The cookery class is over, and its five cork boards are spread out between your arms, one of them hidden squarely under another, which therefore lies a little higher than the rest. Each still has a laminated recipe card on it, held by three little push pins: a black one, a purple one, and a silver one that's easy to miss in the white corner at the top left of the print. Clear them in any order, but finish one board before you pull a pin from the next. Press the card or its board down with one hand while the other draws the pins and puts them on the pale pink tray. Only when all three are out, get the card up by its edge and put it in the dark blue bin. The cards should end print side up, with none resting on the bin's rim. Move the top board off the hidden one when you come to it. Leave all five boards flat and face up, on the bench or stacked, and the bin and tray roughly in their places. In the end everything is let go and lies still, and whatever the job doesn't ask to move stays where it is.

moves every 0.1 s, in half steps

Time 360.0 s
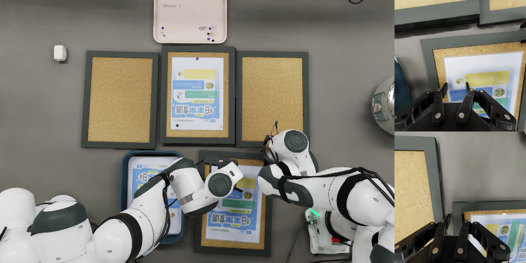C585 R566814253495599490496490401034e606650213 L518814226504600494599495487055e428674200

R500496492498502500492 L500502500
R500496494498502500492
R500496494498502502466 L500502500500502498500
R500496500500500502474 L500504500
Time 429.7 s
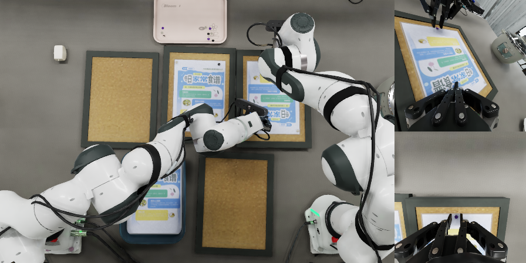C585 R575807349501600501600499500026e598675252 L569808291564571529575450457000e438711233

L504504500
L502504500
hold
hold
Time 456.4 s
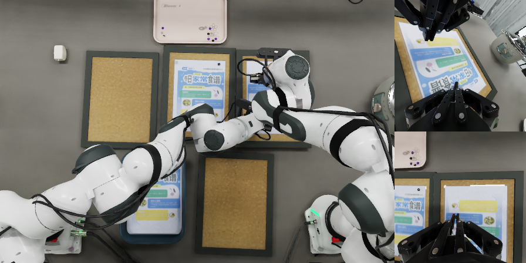C585 R560800328492599515600508501009e599661234 L570808291565570530575450457000e438712233

R450480588508500506491 L496514498
R460480576506500506491 L496514498
R458480578506502506491 L496514498
R456480582506502506491 L496514498
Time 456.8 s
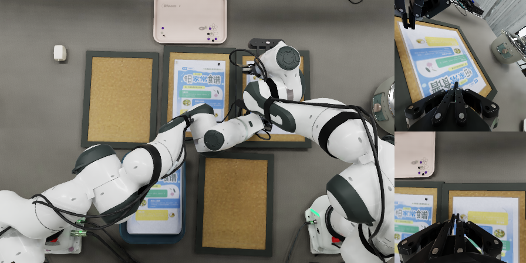C585 R552800337490598517599510502009e594666239 L570808291565570530575450457000e438712233

R450478590508502506491 L496514498
R460476578508502506491 L496514498
R458478582508502506491 L496514498
R456476586508504506491 L496514498
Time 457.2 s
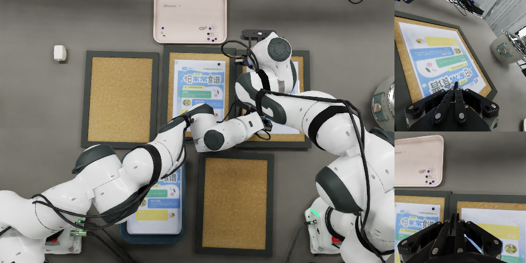C585 R545800346488597520599511503009e591672243 L570808291565570530575450457000e438712233

R449474594508504508491 L496514498
R460474582506504506491 L496514498
R458474584506506506491 L496514498
R454474588508506506491 L496514498
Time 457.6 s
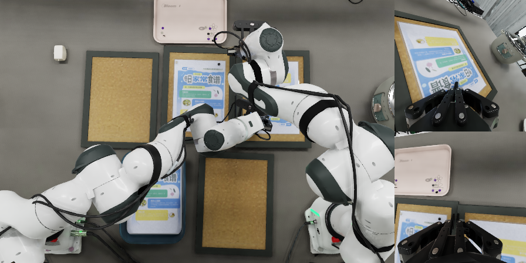C585 R538801356487597522599513504009e588678248 L570808291565570530575450457000e438712233

R447470596508506508491 L496514498
R458470584508506508491 L496514498
R456472588508506508491 L496514498
R454472592508506508491 L496514498
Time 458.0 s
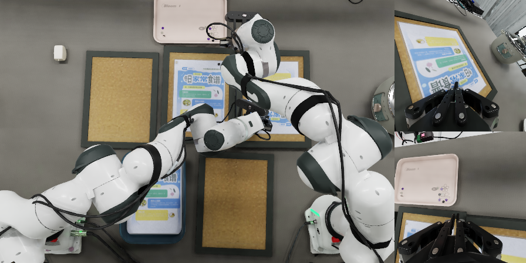C585 R531801365484596525599515505009e585686252 L570808291565570530575450457000e438712233

R447470598508506508491 L496514498
R458468586508506506491 L496514498
R456472590510506506491 L496514498
R453476594510506506491 L496514498
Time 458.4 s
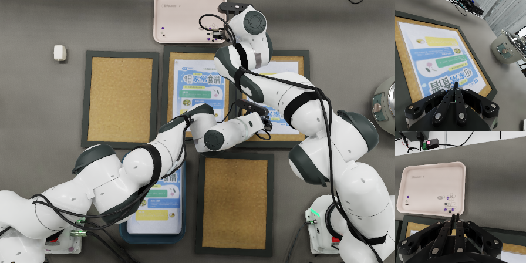C585 R523802374482595527598517505009e583696257 L570808291565570530575450457000e438712233

R451476596510506506491 L496514498
R466474580510504504491 L496514498
R480488564508504504491 L496514498
R492498550508504502491 L496514498
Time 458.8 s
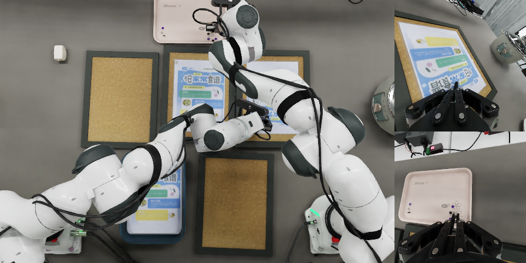C585 R518805381481594529598518505009e582707261 L570808291565570530575450457000e438712233

R498494538506506502491 L496514498
R500492534506506502491 L496514498
R500486530506504502491 L496514498
R500480530506504502491 L496514498
